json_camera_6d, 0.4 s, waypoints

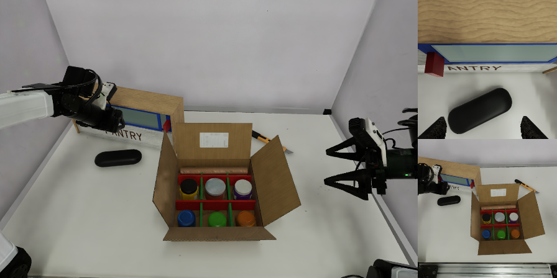R 261 57 546, -86 8 51, -36 63 -70, 85. L -302 -51 799, 17 16 97, 96 19 -20, 74. Camera 678, 2 -74 -67
{"right": {"position": [0.261, 0.057, 0.546], "rotation": [0.378, 0.776, 0.505, -0.355, 0.625, -0.695], "gripper": 0.085}, "left": {"position": [-0.302, -0.051, 0.799], "rotation": [0.216, -0.969, 0.124, 0.961, 0.189, -0.201], "gripper": 0.074}}

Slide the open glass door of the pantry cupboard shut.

{"right": {"position": [0.261, 0.057, 0.546], "rotation": [0.378, 0.775, 0.507, -0.354, 0.627, -0.694], "gripper": 0.086}, "left": {"position": [-0.303, -0.055, 0.827], "rotation": [0.206, -0.971, 0.124, 0.966, 0.181, -0.185], "gripper": 0.075}}
